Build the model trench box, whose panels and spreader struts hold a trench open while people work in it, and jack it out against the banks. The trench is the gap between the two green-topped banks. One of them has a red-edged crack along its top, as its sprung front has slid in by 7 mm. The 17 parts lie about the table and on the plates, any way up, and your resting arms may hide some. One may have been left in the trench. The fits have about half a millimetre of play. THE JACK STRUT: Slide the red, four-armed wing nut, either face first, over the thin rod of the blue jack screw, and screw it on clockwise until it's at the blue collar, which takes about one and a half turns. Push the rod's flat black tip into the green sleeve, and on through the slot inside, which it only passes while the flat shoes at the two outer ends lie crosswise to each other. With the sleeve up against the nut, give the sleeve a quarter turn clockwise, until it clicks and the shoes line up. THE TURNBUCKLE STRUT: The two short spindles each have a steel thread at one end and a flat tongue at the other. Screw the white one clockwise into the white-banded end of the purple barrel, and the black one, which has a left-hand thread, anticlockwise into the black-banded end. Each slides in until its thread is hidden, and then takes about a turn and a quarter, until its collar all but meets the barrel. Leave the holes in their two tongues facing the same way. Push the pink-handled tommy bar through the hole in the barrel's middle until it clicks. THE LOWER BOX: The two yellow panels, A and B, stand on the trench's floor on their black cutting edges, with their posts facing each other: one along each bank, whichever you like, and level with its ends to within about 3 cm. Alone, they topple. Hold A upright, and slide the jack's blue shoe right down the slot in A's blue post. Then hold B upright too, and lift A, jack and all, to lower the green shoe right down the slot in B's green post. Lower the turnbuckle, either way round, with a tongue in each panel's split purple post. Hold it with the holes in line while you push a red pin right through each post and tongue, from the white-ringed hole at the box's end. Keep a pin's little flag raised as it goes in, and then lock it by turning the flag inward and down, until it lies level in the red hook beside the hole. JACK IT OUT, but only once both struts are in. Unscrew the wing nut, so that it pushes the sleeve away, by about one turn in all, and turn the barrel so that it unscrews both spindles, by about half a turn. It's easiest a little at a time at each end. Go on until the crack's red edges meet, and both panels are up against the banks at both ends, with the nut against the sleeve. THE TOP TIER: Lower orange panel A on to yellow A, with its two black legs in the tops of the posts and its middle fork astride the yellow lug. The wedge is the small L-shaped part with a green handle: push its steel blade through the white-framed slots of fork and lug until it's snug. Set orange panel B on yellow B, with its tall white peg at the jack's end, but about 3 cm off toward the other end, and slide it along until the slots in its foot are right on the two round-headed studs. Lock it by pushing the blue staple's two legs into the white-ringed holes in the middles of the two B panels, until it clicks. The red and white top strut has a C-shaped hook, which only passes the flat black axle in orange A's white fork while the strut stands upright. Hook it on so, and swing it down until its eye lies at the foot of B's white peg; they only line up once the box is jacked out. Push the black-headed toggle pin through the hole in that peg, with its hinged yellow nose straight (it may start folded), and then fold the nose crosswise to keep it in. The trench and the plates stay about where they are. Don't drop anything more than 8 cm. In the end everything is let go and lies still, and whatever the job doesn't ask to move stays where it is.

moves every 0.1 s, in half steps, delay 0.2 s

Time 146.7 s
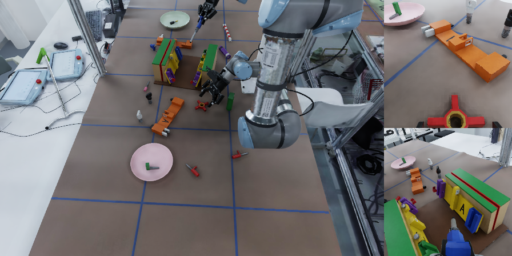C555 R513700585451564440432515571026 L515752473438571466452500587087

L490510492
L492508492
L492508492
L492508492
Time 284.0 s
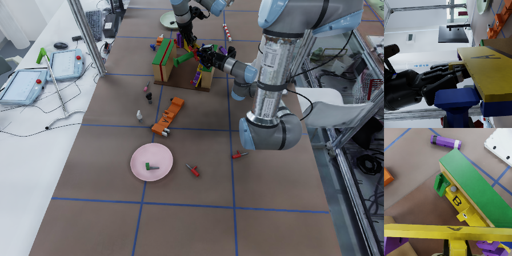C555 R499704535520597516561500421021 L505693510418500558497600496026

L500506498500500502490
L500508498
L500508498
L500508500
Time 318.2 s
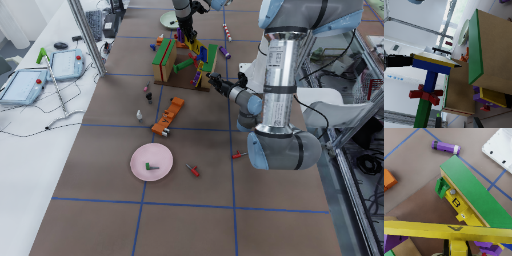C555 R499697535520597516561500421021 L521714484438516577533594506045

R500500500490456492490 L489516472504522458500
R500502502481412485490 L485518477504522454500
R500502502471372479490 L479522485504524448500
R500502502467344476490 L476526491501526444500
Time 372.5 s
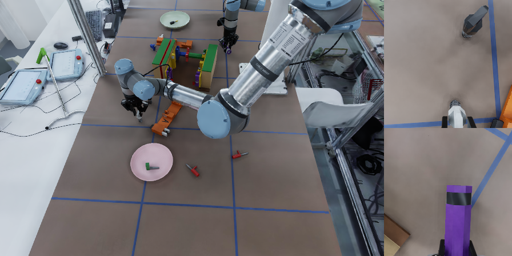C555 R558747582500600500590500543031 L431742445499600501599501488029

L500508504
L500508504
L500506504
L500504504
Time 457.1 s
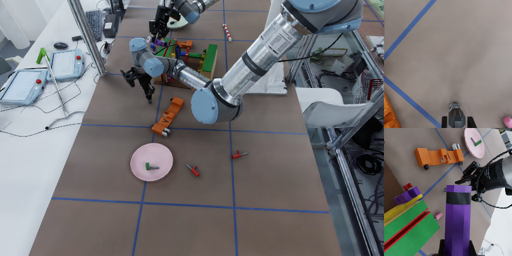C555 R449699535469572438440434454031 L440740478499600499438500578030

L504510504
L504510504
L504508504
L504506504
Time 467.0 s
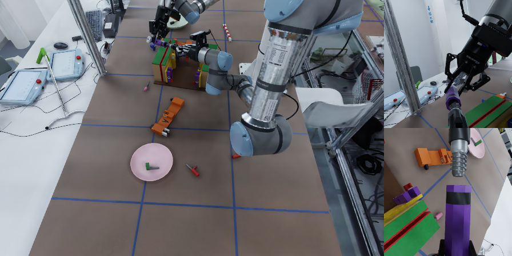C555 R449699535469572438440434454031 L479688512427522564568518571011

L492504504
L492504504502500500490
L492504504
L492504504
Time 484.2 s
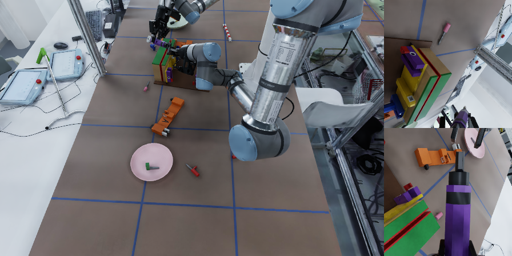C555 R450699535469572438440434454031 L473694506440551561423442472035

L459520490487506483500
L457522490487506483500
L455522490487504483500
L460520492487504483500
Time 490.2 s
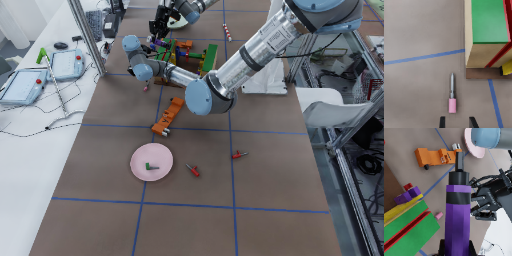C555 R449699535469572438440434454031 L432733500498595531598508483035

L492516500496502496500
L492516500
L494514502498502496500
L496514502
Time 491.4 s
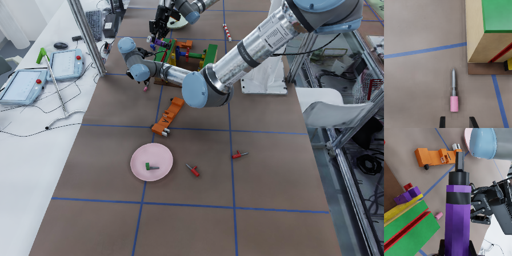C555 R449699535469572438440434454031 L430738500502596527598503481035

L500510504
L500510504
L500508504498502498500
L500508506
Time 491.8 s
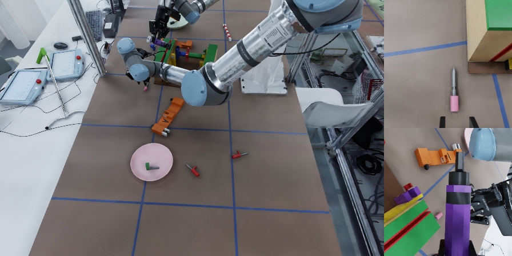C555 R449699535469572438440434454031 L430739500504596526598501482035

L500508506
L502506504
L502504504
L502502504
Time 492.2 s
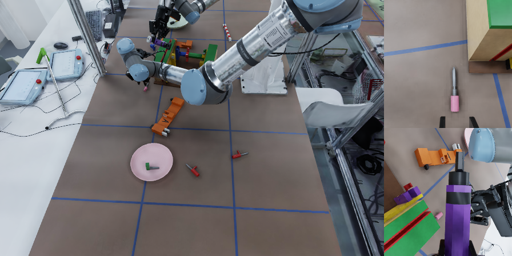C555 R449699535469572438440434454031 L430740500504597526598501481035

L502502504
L502502504
L502502504
hold
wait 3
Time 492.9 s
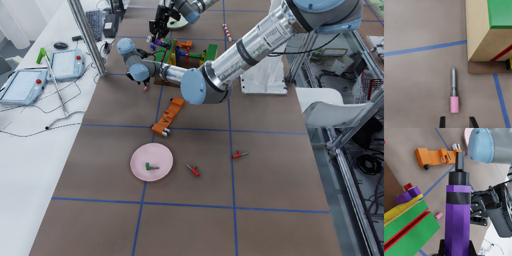C555 R449699535469572438440434454031 L430740500504597526598501481035

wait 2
L500510502
L500522506
L500532508
L500538510
L500538510498500500500
L500532508
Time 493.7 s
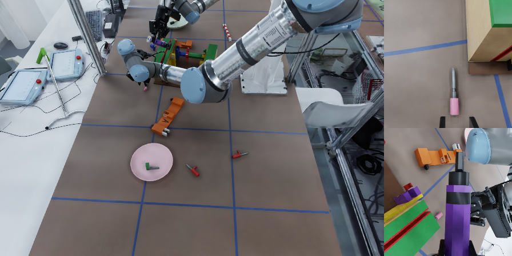C555 R449699535469572438440434454031 L430742501505597526598500481035

L500530508
L500528508
L500526508
L500524508498498500500
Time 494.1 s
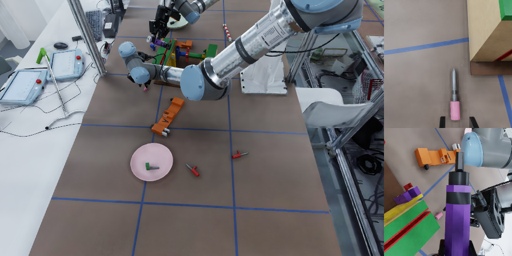C555 R449699535469572438440434454031 L430746502505597525598500480035

L500522506
L500522506
L500520504
L500518504
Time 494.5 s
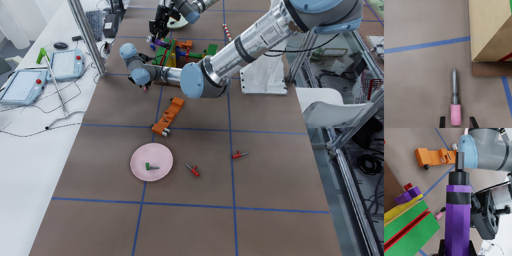C555 R449699535469572438440434454031 L431749503505597525598500481035

L500514504
L500512504
L500512504
L500510502
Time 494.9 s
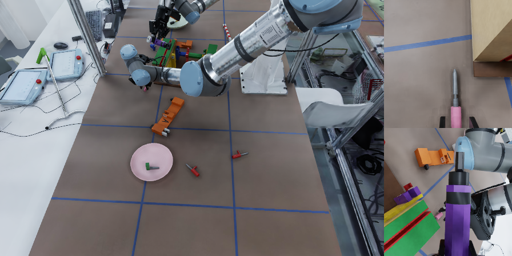C555 R449699535469572438440434454031 L431751503505597524598500481035

L500510502
L500510502
L500508502
L500508502
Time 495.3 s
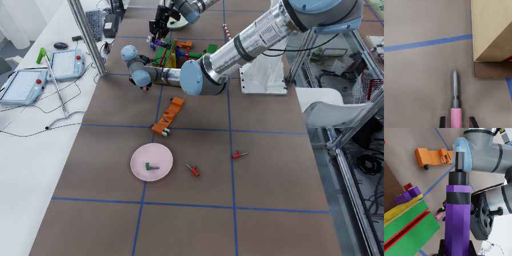C555 R449699535469572438440434454031 L431753504505597524598500481035

L500508502
L500506502
L500506502
L500506502
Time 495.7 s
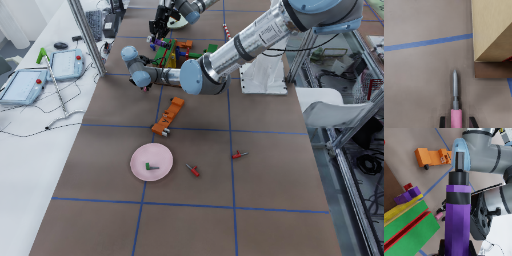C555 R449699535469572438440434454031 L431754504505597524598500481035

L500508502
L498508502
L498506502
L498506502
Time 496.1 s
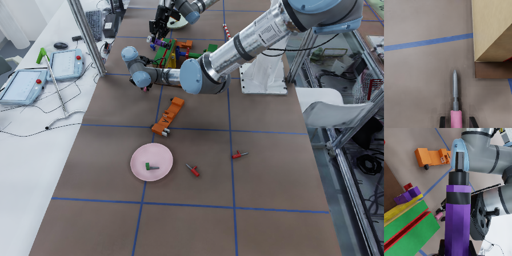C555 R449699535469572438440434454031 L431755504505597524598500481035

L500506502
L500504502
hold
L500502500498500500465
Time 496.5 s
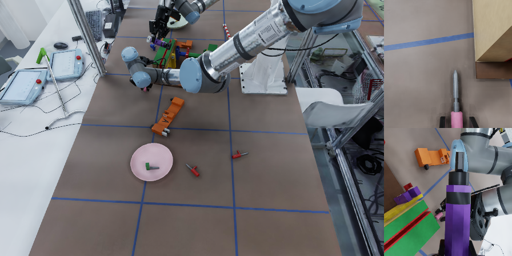C555 R449699535469572438440434454031 L431755505505597524598500481035

L500502500498500500465
L498500500498500500465
L500500500
L500500500500500500473
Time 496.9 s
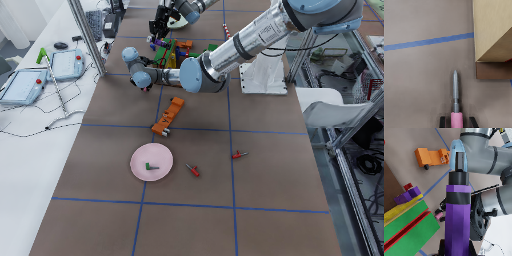C555 R449699535469572438440434454031 L431756505505597524598500481031

L500500498500500500485
L500500498500500500485
L500500500500500500485
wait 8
L500490500
L500480500
L500468498
L500462496
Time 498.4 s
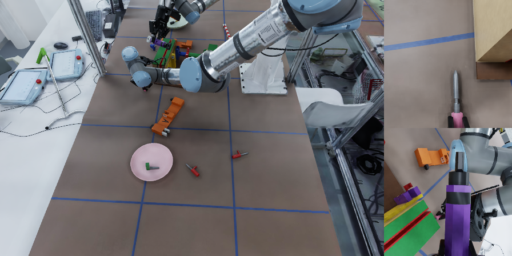C555 R449699535469572438440434454031 L431755505505597523598500481015

L496454494
L496450494
L496454494
L496452494502502502490
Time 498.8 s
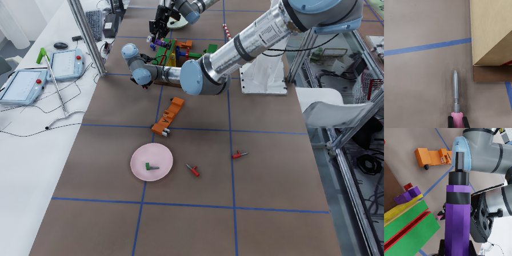C555 R449699535469572438440434454031 L431751505505597523598500481015

L496452492506504504490
L496450492508508508490
L496448492510510508490
L496456492508510508490
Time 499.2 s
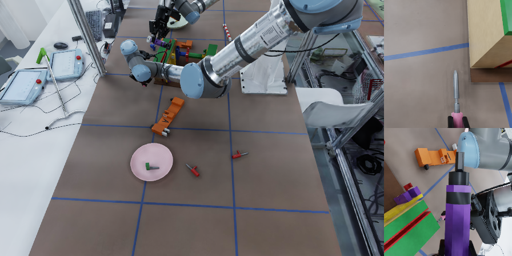C555 R449699535469572438440434454031 L431746505504597524598501480015

L496456492510510508490
L496456492510510510490
L494452492512512509490
L494450492513512511490
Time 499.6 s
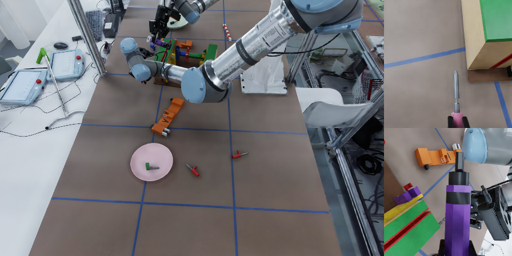C555 R449699535469572438440434454031 L431741505502596528597505476015

L494448492513514511490
L494450492513514511490
L494450490513514511490
L494450490513514513490
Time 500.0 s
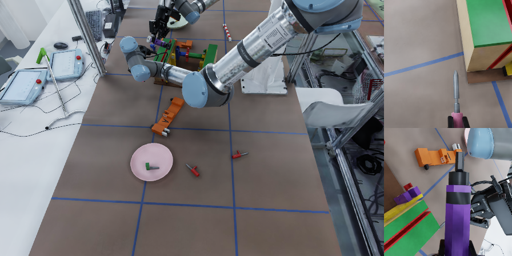C555 R449699535469572438440434454031 L431735505500594533595510471015

L494448490515514513490
L493448488515514513490
L493448488515516513490
L491448488515516515490
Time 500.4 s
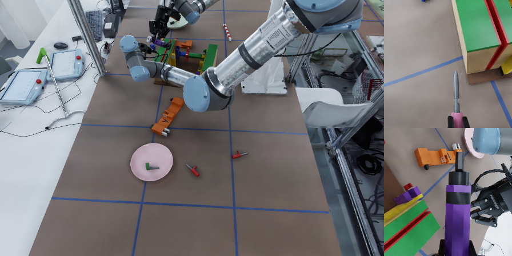C555 R449699535469572438440434454031 L431730504498593537593516467015

L491448486515516517490
L491448486515518519490
L491448486517518519490
L493456488513514515490
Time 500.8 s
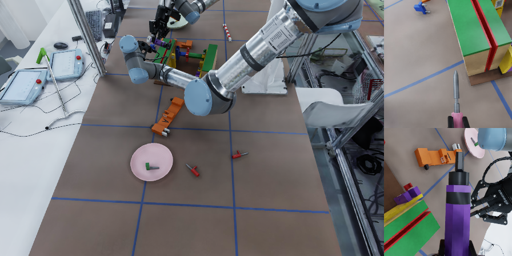C555 R449699535469572438440434454031 L430724503495590543590523462015

L491456486515514517490
L491456486515516517490
L491454484517516521490
L491456484515516519490
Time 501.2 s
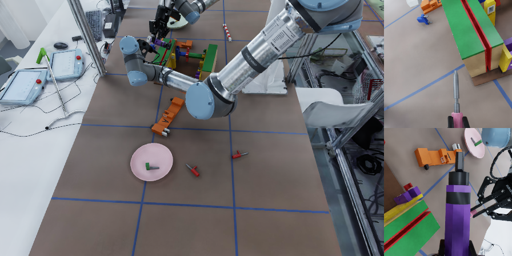C555 R449699535469572438440434454031 L429718502491586550584533457015

R500500494502500496490 L491456482517518523490
R499502488506500490490 L491454482517518525490
R499502482509500484490 L491452480519520527490
R497504472511502479490 L491454482517520529490
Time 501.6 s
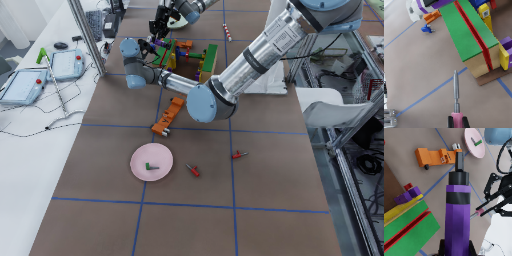C555 R450699535469572438440435454031 L429713501488582557578543454015

R496504466515502475490 L491458482517518529490
R496504460515502473490 L491464480517518529490
R496504460515502473490 L491468482515514525490
R496504458515502475490 L493472482513514525490
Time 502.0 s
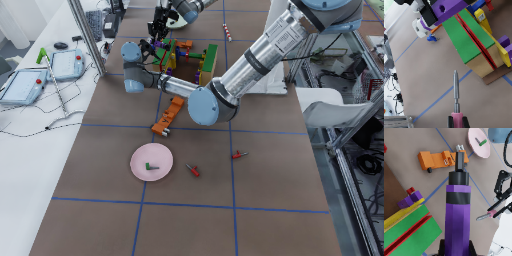C555 R450700533474576441435441452031 L428708500485576563569554452015

R496504456515502475490 L493474484513512523490
R496504454517504475490 L493476484513512523490
R498504454517504475490 L495476486513512523490
R498502460513502479490 L495480488511510520490
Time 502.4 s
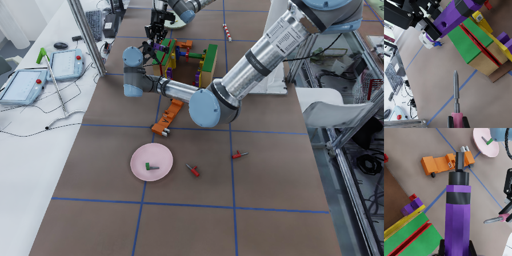C555 R449700528482582446429451449031 L428705498481570569560564452015

R498502462513502481490 L495482488509510522490
R498504466513502481490 L495482488509508520490
R496504466513502481490 L497484488509508522490
R499504468513502481490 L498484490509508520490
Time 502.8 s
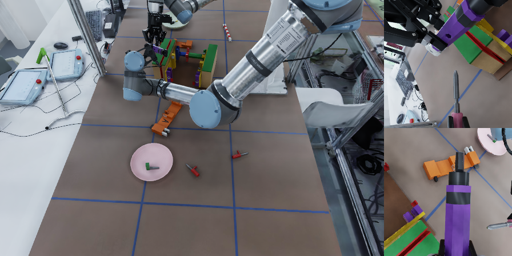C555 R449701522490587452424463447031 L428702497478564574550572452015

R499504470511502483490 L498486490509508520490
R499504472511502485490 L500488492509506516490
R499504476511502485490 L502488494509508520490
R499504478511502485490 L504488494509508522490
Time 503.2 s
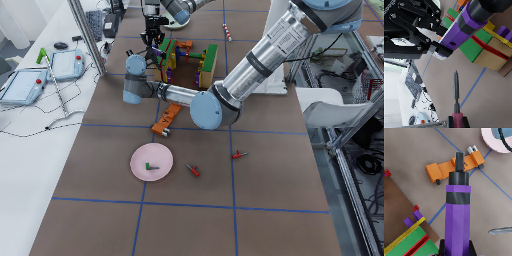C555 R449702518497590457421472446031 L428700496476559577542578454015

R501506478511502483490 L506488496511508524490
R501506480511502485490 L506488496511508526490
R501504484509502488490 L504492496509506520490
R501502488506502492490 L506492498507506520490
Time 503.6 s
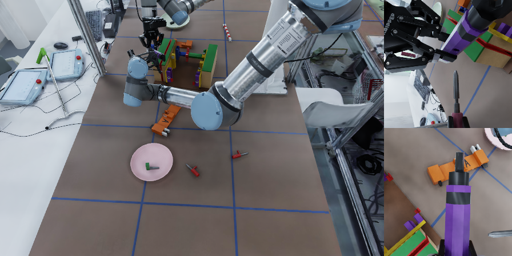C555 R449702516501592461419478446031 L428698496474554580535583455015

R502500492504502496490 L506494498507506518490
R502500496 L506494498507504518490
L506494500507504518490
L506494500507504516490
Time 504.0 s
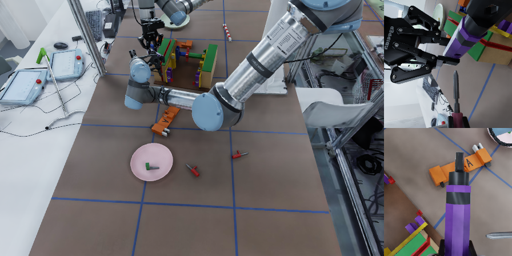C555 R448703514505593464417484446031 L429696496472548583525587458015

L506494500505504514490
L506496500505504514490
L504498498505504512490
L504498498504502510490
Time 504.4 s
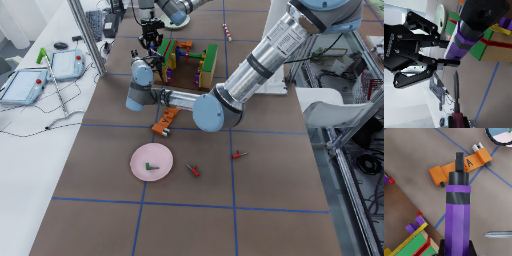C555 R449703514505593465417484446031 L430695496470543585518590460015

L504498500504502510490
L504498500502502510490
L506498500502502510490
L506498500502502510490
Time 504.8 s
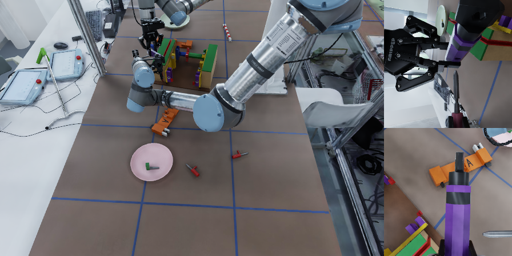C555 R449703514505593465417484446031 L430695496469541586514591462015

L506498502504502510490
L506496502504502510490
L506496502504502510490
L504500500502500506490
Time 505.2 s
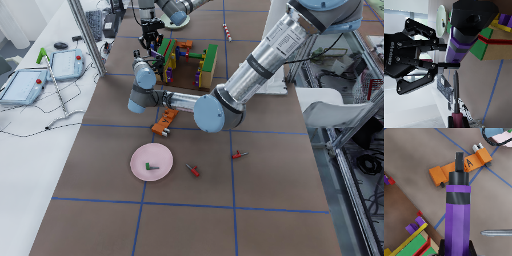C555 R449703514505593465417484446031 L431694496469538587510592463015

hold
hold
hold
hold
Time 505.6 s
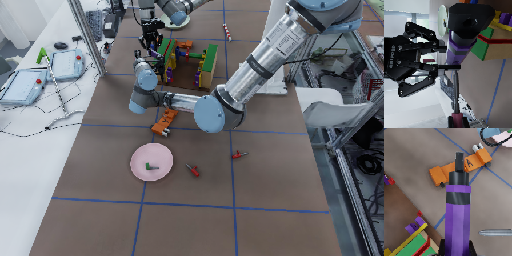C555 R449703514505593465417484446031 L431694497468536588506593464015

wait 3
L502500502500504500490
L504502504500510498490
L510502508500510498490
L512500509500508498490
L512498509
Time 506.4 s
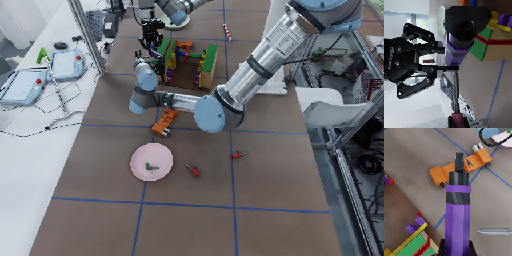C555 R449703514505593465417484446031 L432695497469536588506593464015

L512498509
L512498509
L512502509
L512502507
